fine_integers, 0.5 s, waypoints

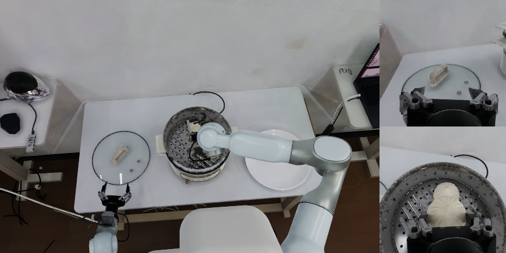R 570 -44 252, 50 8 -86, 18 -98 1, 70. L 433 328 113, 92 -4 -40, -9 -99 -12, 90. Camera 0 18 1390, 47 -2 -88, -8 -100 -2
56950,-4381,25232,-29841,-2744,-8059,7028,43262,32755,11330,-25741,2276,-16950,8980

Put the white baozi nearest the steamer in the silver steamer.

58211,852,20830,-29807,-2909,-7992,5982,43262,32755,11330,-25741,2276,-16950,8980
